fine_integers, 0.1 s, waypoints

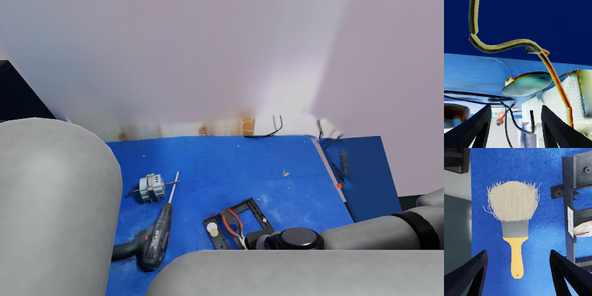R 215 -36 72, 0 0 -100, 96 26 0, 59. L 131 471 33, 65 16 -74, -23 97 1, 47. Base. Camera 62 61 643, 69 0 -73, 0 -100 0
21532,-3584,7153,-19039,-24929,-31,5941,13051,47131,3307,-2777,23964,1153,4694,0,0,0

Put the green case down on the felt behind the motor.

21551,-3568,7158,-19035,-24936,-47,6062,14077,47567,2947,-2675,23762,1053,4613,-12,8,-1
